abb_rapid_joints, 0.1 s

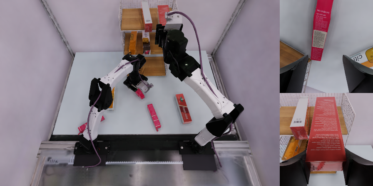R joints 39 92 106 -12 38 -2, 424 -102 479, 100 1 3, 1 -100 1, 53. L joints -34 132 123 -79 5 99, 393 66 98, -2 -10 -99, -73 68 -5, 68. Camera -173 9 947, 50 1 -86, 0 -100 -2
T_ROB_R: MoveAbsJ [39.1,91.7,106.5,-12.4,37.9,-2.0], vmax, fine, tool0;
T_ROB_R: g_MoveTo 53.3;
T_ROB_L: MoveAbsJ [-34.1,131.7,122.8,-79.3,5.2,99.1], vmax, fine, tool0;
T_ROB_L: g_MoveTo 68.5;

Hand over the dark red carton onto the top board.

T_ROB_R: MoveAbsJ [32.3,103.2,117.4,-11.7,30.2,-2.3], vmax, fine, tool0;
T_ROB_R: g_MoveTo 11.7;
T_ROB_L: MoveAbsJ [-37.0,138.6,132.3,-84.8,-0.4,106.6], vmax, fine, tool0;
T_ROB_L: g_MoveTo 66.5;
